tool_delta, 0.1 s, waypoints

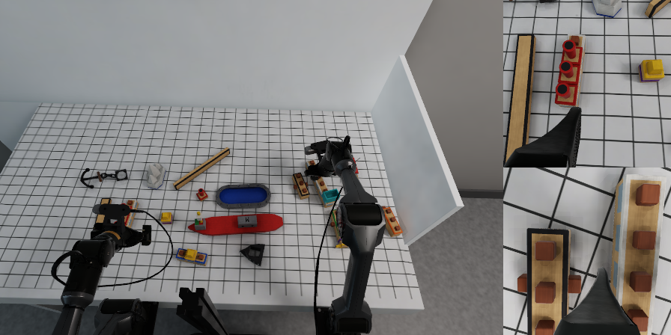R 262 936 577, -7 97 24, 96 0 27, 56. L -334 825 323, -2 80 60, 100 5 -3, 100. Camera 988, 1 84 54, 100 -2 0

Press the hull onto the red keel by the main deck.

R498499517501501500499 L500499501500500500500
